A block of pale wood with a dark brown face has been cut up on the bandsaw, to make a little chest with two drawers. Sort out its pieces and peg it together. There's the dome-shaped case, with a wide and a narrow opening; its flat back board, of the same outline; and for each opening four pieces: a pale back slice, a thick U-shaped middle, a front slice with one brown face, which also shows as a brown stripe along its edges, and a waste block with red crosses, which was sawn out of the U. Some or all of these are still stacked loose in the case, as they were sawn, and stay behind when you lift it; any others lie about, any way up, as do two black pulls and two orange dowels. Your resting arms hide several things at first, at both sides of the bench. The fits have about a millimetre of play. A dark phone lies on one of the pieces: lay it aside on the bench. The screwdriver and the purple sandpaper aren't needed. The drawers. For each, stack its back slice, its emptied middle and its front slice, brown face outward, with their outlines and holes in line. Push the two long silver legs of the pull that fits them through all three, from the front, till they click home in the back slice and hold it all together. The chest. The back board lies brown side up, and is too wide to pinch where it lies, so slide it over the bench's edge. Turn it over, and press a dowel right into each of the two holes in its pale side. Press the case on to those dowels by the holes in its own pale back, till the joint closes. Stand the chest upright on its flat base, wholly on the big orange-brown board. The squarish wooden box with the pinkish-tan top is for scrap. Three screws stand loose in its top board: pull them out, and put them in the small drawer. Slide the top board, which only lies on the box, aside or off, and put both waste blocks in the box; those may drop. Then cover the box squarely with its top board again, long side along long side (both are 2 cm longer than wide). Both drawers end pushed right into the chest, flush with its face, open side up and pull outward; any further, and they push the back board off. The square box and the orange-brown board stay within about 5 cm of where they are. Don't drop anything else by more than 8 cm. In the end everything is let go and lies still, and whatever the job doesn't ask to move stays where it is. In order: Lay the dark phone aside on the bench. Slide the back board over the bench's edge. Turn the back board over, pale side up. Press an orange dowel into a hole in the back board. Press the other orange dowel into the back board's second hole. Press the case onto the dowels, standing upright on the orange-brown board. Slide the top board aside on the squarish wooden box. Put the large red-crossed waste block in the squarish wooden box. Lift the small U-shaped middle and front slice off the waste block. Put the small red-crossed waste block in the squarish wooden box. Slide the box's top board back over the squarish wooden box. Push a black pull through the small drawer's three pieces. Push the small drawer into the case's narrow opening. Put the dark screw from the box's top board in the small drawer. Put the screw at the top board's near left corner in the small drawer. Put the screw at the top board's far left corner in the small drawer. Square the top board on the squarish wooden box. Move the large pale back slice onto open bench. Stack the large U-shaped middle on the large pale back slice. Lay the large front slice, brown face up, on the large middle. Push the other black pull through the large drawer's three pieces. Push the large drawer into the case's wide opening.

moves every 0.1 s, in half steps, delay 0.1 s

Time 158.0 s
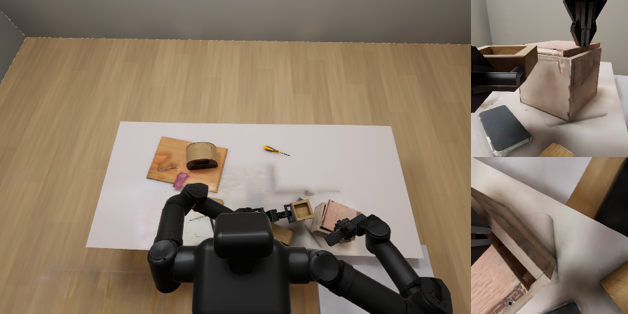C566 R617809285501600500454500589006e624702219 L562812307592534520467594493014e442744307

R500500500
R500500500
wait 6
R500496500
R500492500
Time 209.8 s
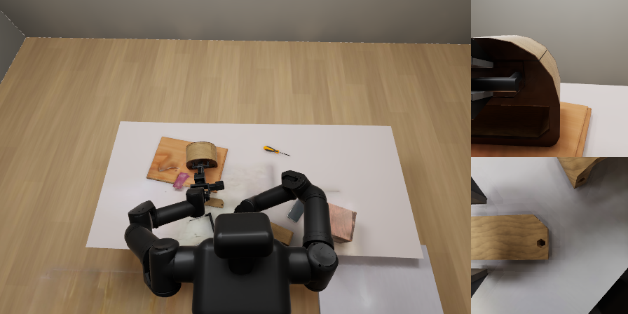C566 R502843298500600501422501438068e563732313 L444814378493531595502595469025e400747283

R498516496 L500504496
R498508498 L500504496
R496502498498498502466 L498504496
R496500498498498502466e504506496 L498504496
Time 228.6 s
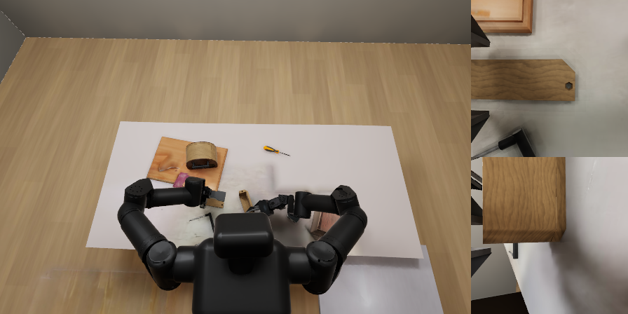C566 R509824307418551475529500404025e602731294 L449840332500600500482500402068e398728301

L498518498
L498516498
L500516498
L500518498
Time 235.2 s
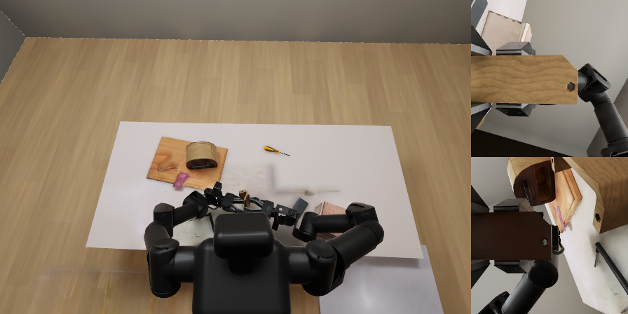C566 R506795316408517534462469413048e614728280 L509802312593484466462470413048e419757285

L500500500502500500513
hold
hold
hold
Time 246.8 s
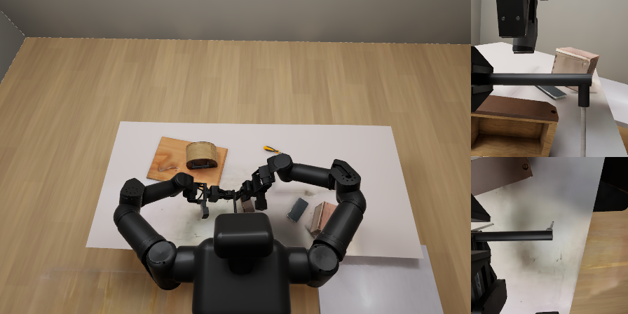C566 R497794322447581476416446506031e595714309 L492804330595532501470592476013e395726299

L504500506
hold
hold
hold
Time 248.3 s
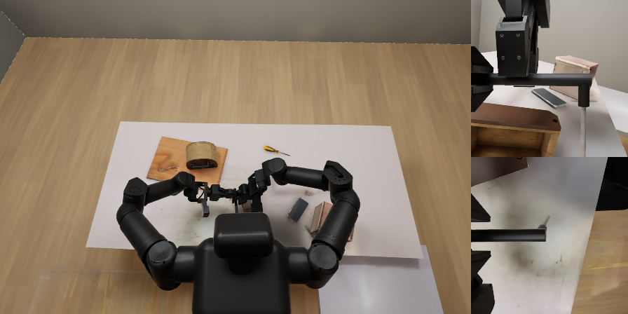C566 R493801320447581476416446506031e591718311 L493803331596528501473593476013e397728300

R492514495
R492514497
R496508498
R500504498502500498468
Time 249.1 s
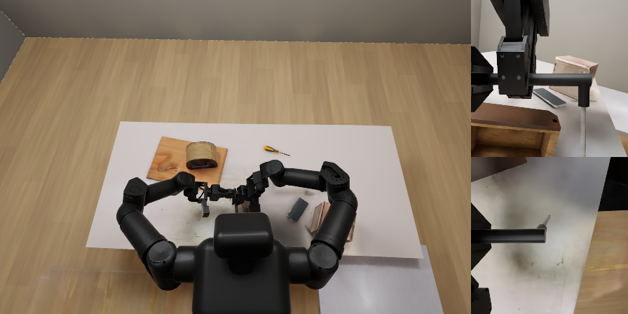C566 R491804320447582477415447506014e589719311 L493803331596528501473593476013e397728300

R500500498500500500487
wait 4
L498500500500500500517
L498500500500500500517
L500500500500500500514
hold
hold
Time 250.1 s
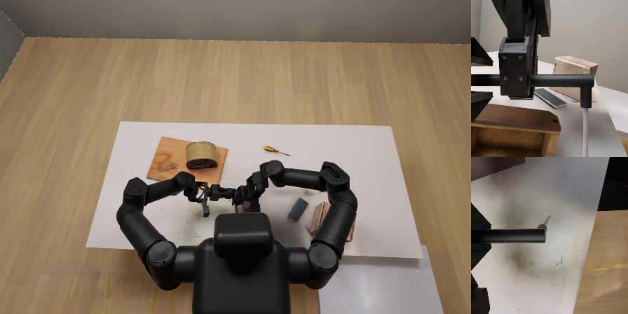C566 R491804319447582476415447506014e590719311 L493803331596528501473593476028e396727300

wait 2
R516504501 L472492498
R532508502 L446484498
R542512501 L436484502
R544514501 L444486498
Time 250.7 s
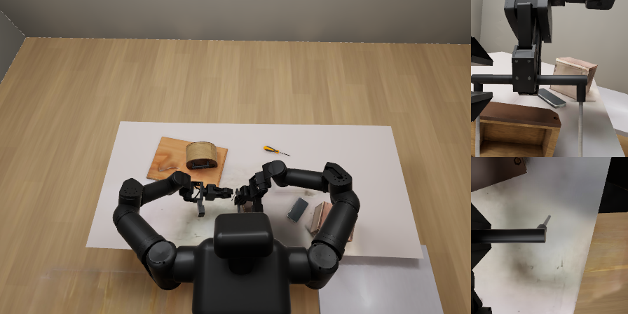C566 R495805320447582477416447506014e592719309 L486801331596528501473593476029e394725298

R528474502 L468492498
R510432501 L490498499
R500406506508494497490
R505404512515488491490e513430511
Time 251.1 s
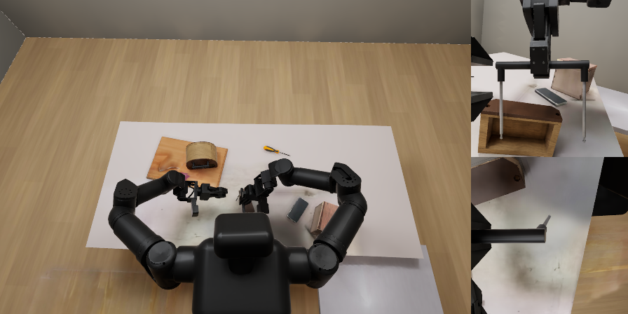C566 R501798319448582476415448506014e597714308 L481800331596528502473593476029e391723297

R511436517523480484490e495436520
R519470521531472478490
R517492515528472476490
R513494513527474478490
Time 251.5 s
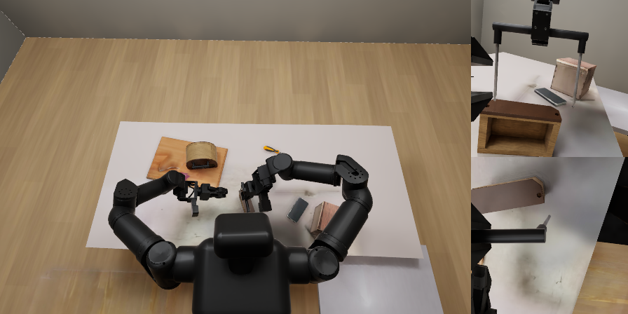C566 R504787323463592485409461484014e597704311 L481800331596528502473593476029e391723297

R509518507517484487490
R502538500508492495490
R502530496
R500510496
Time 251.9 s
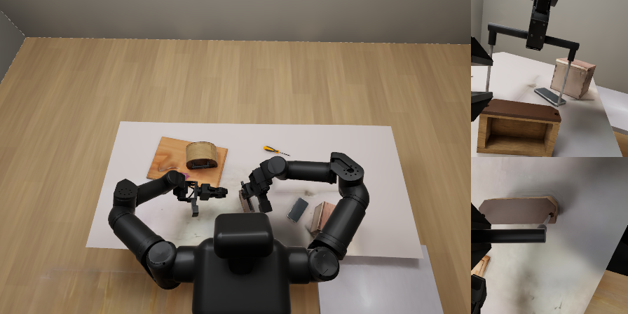C566 R506791324472596492409471471014e594703313 L481800331596528501473593476029e391723297

hold
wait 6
R500506500
R500510502500502500490
R500514502
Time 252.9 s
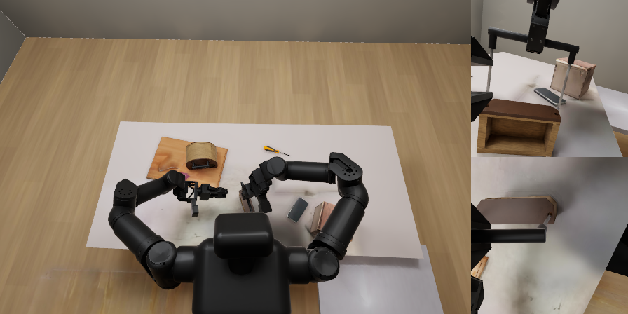C566 R505792324472596492409471471014e593703313 L481800331596528501473593476029e391723297

R500516500
R500514498
R502514498
R502514500
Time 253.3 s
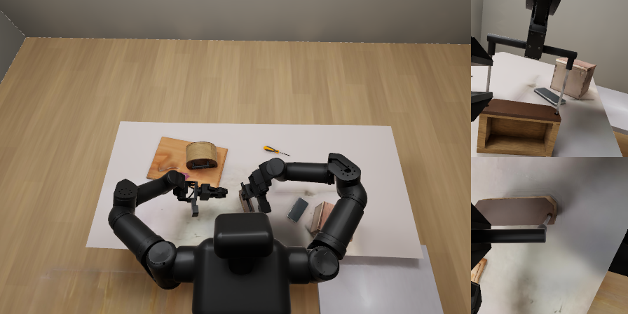C566 R505795324472596492409471472014e593705313 L481800331596528501473593476029e391723297

R502514500
R500514498
R500516498
R500514500
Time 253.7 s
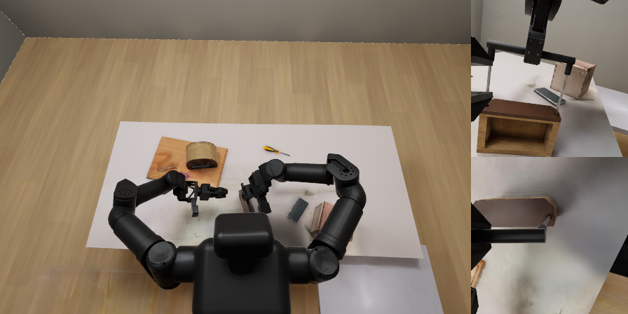C566 R505797324472596492409471472014e592706313 L481800331596528501473593476029e391723297

R500514500
R500514500
R502512498
R502512498
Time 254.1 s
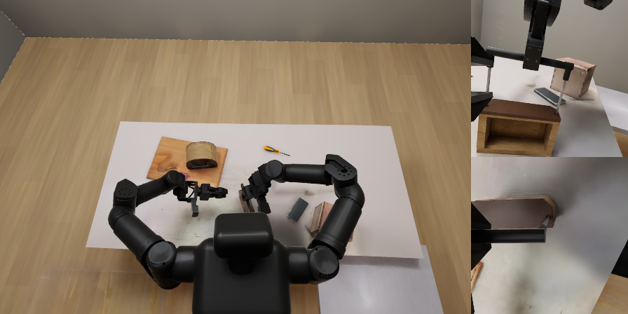C566 R505800324472596492409471472014e591707313 L481800331596528501473593476029e391723297

R500516500
R500514500
R500512500
R502514500
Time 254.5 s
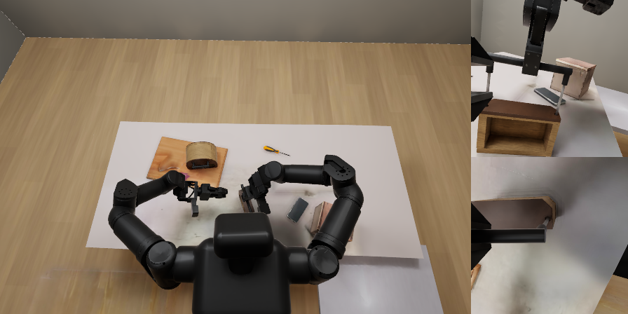C566 R505802324472596492409471472014e591709314 L481800331596528501473593476029e391723297

R502514498
R500514498
R500514500e490500505
R500512500
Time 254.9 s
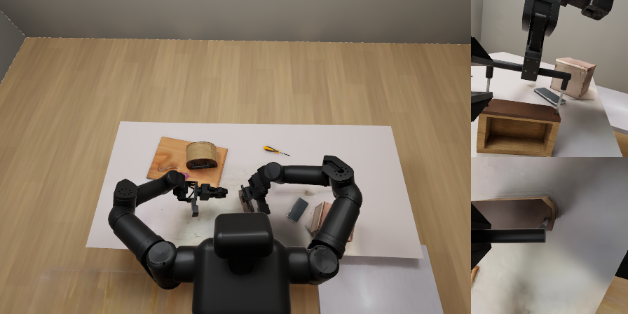C566 R505805324472596492409470472014e590710314 L481800331596528501473593476029e391723297

R502512500
R502514500
R502512500
R500512500
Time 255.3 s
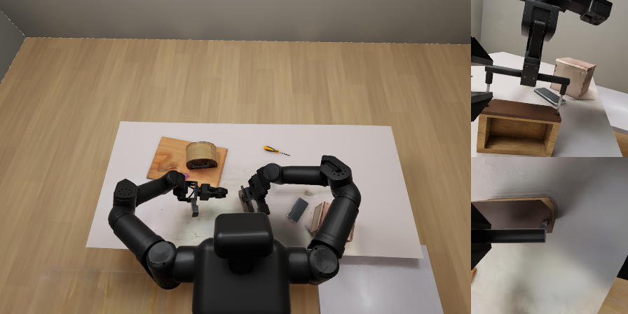C566 R505807324472596492409470472014e589710314 L481800331596528501473593476029e391723297

R500514500
R502514500
R502514500
R502516500
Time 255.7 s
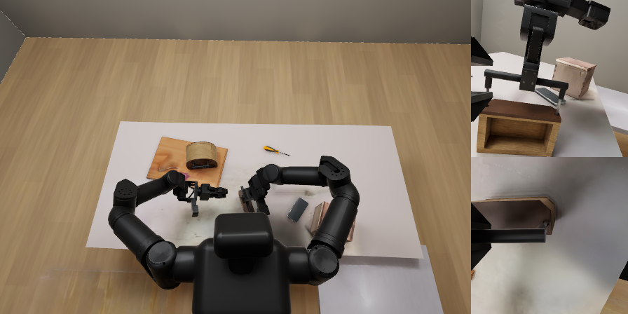C566 R505810324472596492409470472014e588711314 L481800331596528501473593476029e391723297

R502514500
R502512500
R500514500
R500514500
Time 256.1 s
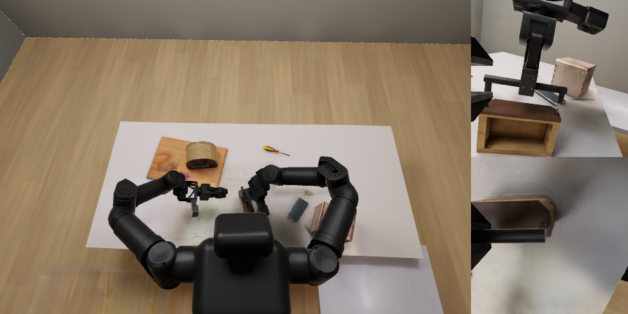C566 R505812324472596492409470472014e588712314 L481800331596528501473593476029e391723297

R502514500
R502514500
R502512500
R502514500
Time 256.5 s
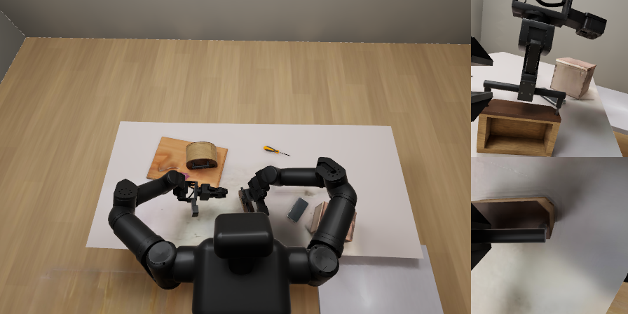C566 R505815324472596492409470472014e587714314 L481800331596528501473593476029e391723297

R500516500
R502514498
R502510500
R500510500
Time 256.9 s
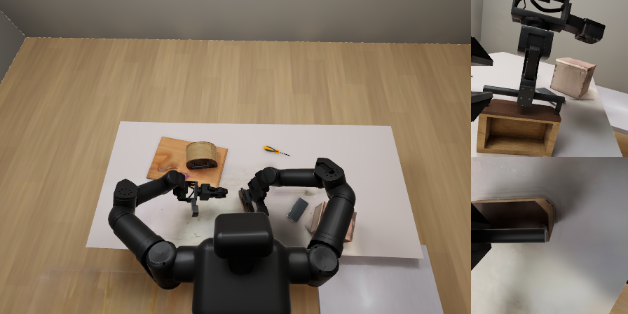C566 R505817324472596492409471472014e586715314 L481800331596528501473593476029e391723297

R500512500
R502514500
R502508500
R502506500
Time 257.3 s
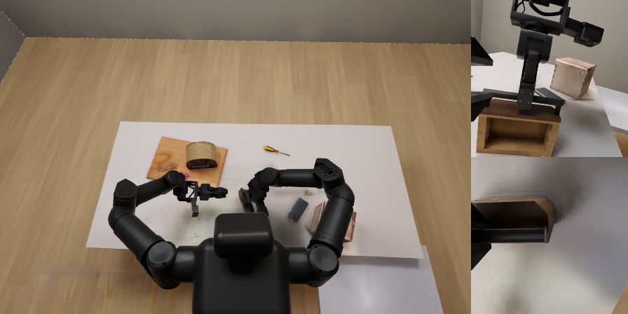C566 R505819324471595492409470472014e585716314 L481800331596528501473593476029e391723297

R500500500
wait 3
R500500500500500500514
R500500500500500500512
R500500500500500500509
hold
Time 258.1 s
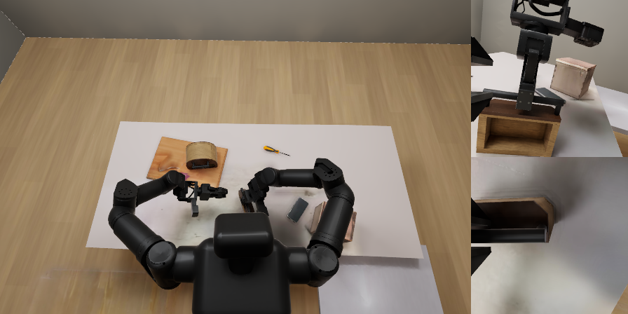C566 R505819324472596492409470472024e585716314 L481800331596528501473593476029e391723297

hold
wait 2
R506484502
R510466503
R515450507 L514506495501498514500
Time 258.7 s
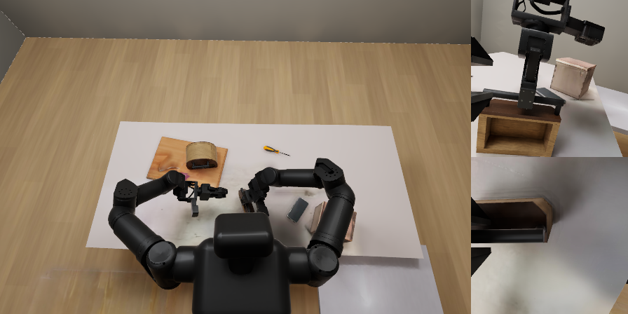C566 R506817324472596491409470472024e587715314 L481800331596528501473593476029e390723296

R515446509 L527512490504496530500
R550458503 L545508483505494538500
R584470496 L553508478505494544500
R610476491 L558506474505494546505
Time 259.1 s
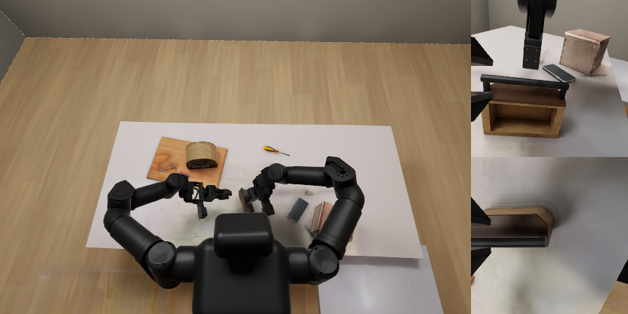C566 R513808324471595491409470472024e594709311 L486804329585552506451584477029e388721295

R615474486e577450449 L559508476505494548505
R615474488e572450445 L560506474503494546500
R614474490 L560506474503494542500
R590478492 L551504477502496532500e555510548
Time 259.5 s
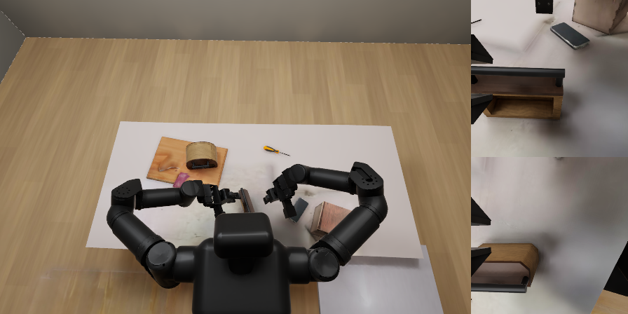C566 R533804322471595491409470472024e608701302 L495807326563577512427564475033e390721297

R568484493 L541504477502500524500e553506545
R534490498 L519504489501500514500
R510496499 L510498495
hold
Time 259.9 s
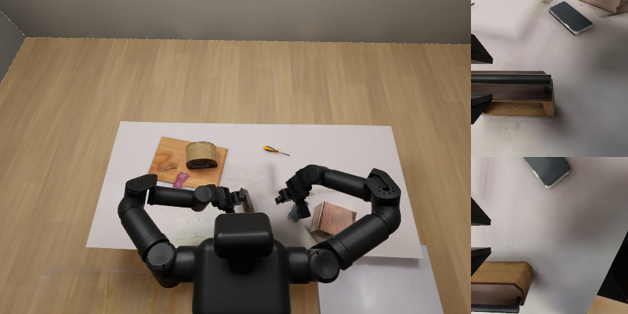C566 R548801321472596492409471472024e616698293 L502808323547587515417550474033e400723305

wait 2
L510516501
L516528503
L512524501
L508522501
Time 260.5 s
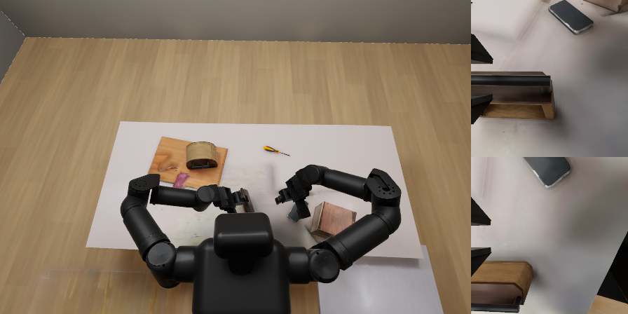C566 R548801321472596492409470472024e616698293 L504811324547587515417550474033e402724306

L510522503
L510522499
L508518499
L508516499
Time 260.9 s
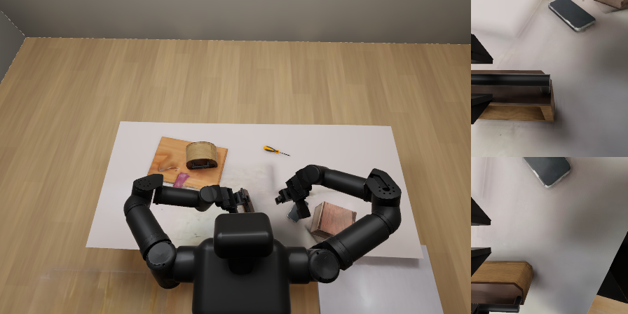C566 R548801321472596492409470472024e616697293 L506814324547587515417550474033e404726307

L508516499
L508516499
L508516499
L506510498500502500467
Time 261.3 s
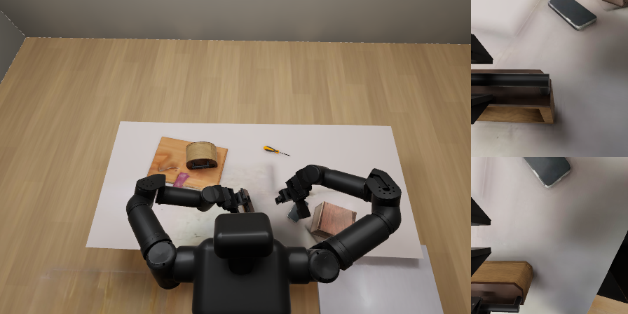C566 R548801321472596492409470472024e616697293 L507817325547587515417550474033e406727307

L502506498500502500467
L500504498500500500480
L500502500500500500487
L500502500500500500487
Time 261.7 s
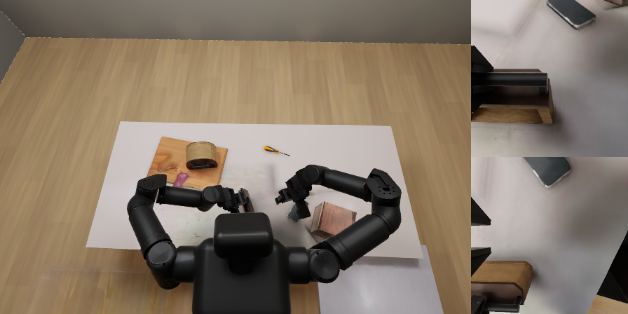C566 R548801321472596492409470472024e616697293 L508818325547587515417550475014e407727308

L500502500500500500487
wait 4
L500472500
L500442500
L506424534
L510424565
L506404556
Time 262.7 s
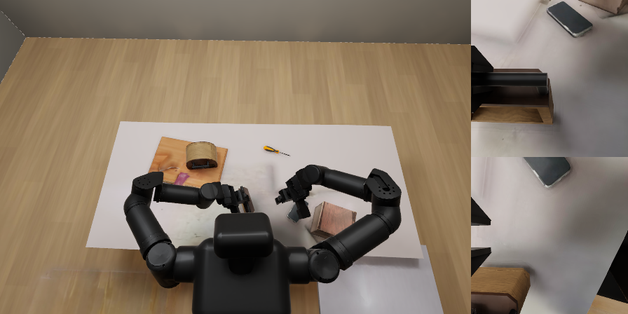C566 R548801321472596492409470472024e616697293 L507808327547587513416549475014e404723308

L502382528
L502370506504504500490e479428509
L499368508506506504490e483420511
L477394512517518517490
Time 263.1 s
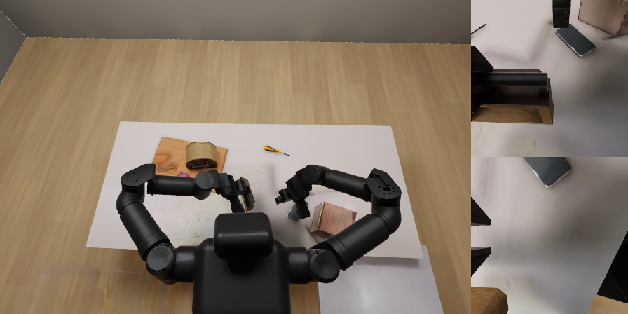C566 R548801321472596492409470472024e616697293 L507790331546588513416548475014e401713310

L461418513524528526490
L451454513526532532490
L449480513526534532490
L449494509524534534490
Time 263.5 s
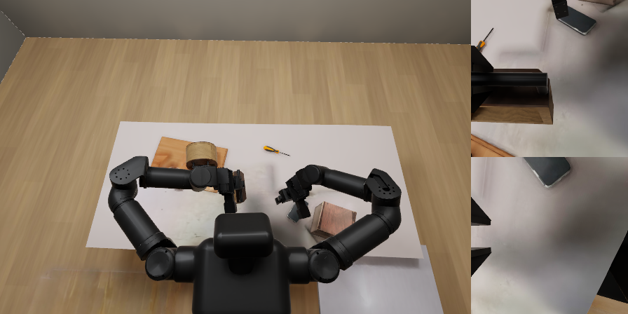C566 R548801321472596492409470472024e616697293 L498774333530593520405531500014e400698312

L449494509524534534490
L451494509526534534490
L449496509524534534490
L450496507524534534490e514452505
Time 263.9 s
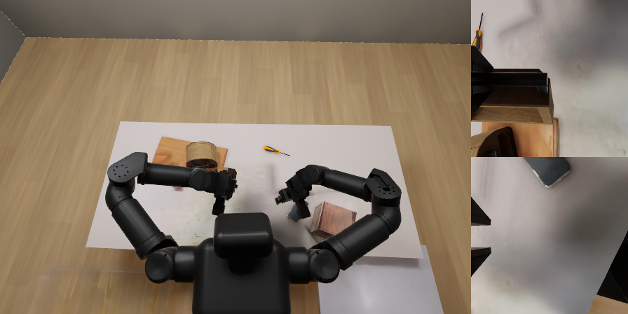C566 R548801321472596492409470472024e616697293 L486774335512594532404503528014e401690313

L449494509526532534490e516454505
L448494507524534536490
L448496505522534537490
L448494507524534534490
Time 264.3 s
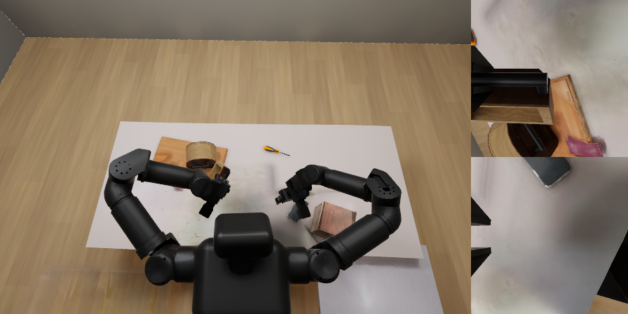C566 R548801321472596492409470472024e616697293 L475774337498588547417472548014e404683314

L448496507524534534490
L448496505524534534490
L450496505524534536490
L448496505524532536490
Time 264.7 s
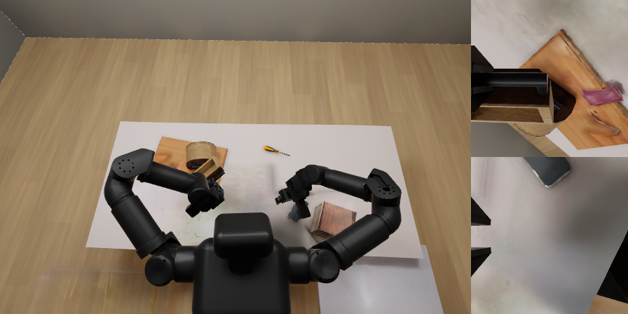C566 R548801321472596492409470472024e616697293 L464773339490576564441444558014e406679314

L450496505522532535490
L448500503522534535490
L448504505524534536490
L452542501520530535490e532528522
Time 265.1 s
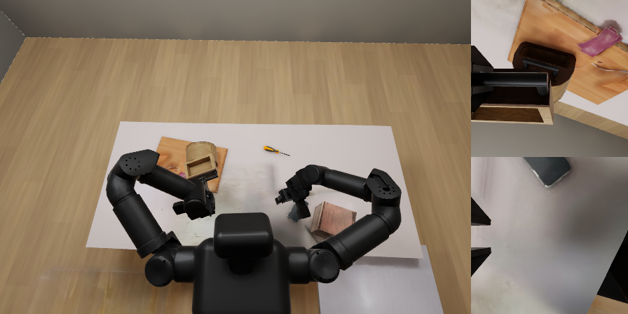C566 R548801321472596492409470472024e616697293 L455772341490563577469424557014e408678315

L458578499516526531490e540560529
L470606496507516520490
L484620493503506508490
L494624494
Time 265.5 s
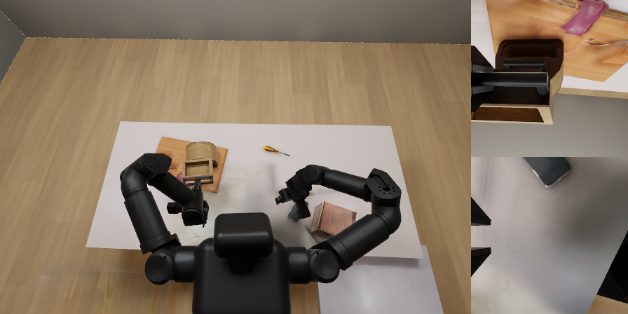C566 R548801321472596492409470472024e616697293 L447788342493550587496413550014e415692320

L498624494
L500622494
L500622494
L498610504
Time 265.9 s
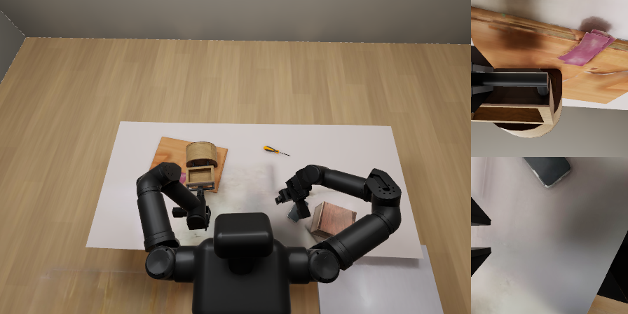C566 R548801321472596492409470472024e616697293 L446813342493550587496413549014e420712320

L499596516
L498556534
L499522544
L500500534
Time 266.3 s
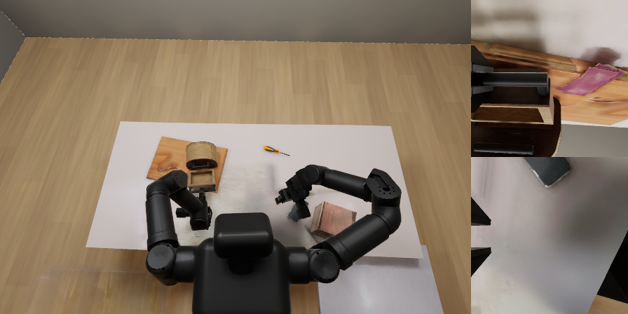C566 R548801321472596492409470472024e616697293 L445830346493551586497414551014e424724317

L503494516e492500499
L504496506e492502497
hold
hold
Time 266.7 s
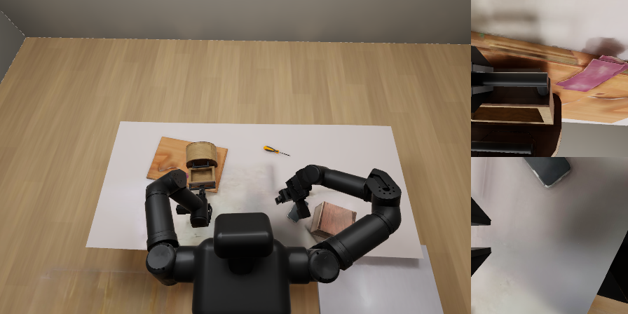C566 R548801321472596492409470472024e616697293 L445829349493550586497413550014e424724317

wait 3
L501498508
L501498514
L501496518
L503494520
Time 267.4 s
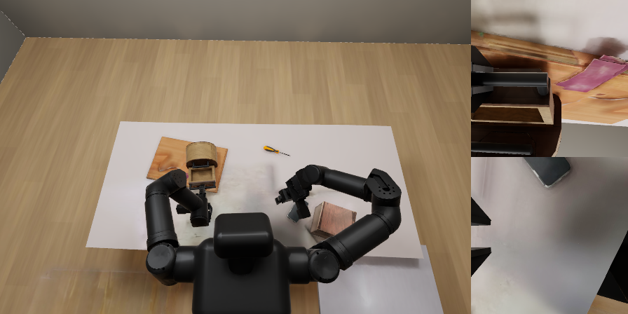C566 R548801321472596492409470472024e616697293 L445830350493550586496413550014e424724317

L503496520
L503498522e490500497
L503498516e486502495
L499498512
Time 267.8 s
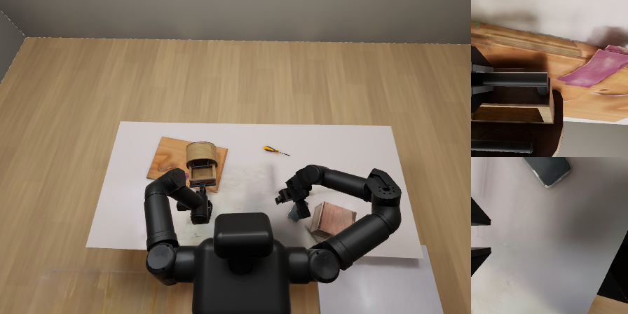C566 R548801321472596492409470472024e616697293 L446829353493550586497413550014e423723317

L499500514
L497500516
L499500518
L501498512
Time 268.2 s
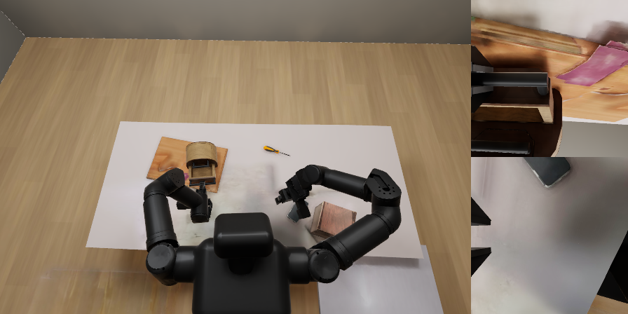C566 R548801321472596492409470472024e616697293 L445830355493550586496413550014e422724317

L501498508
L502498506
L502496506
L502496506
L502498506
L502498506
L502496506
L502496506
L502498506
L502496502
L502494500498500498490
L502494504
L501496510
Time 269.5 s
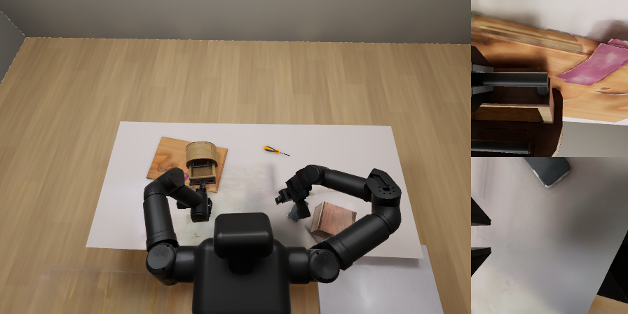C566 R548801320472596492409470472024e616697293 L445829356493551586496414550014e422723317

L499498512
L499498516
L499496520
L499496520
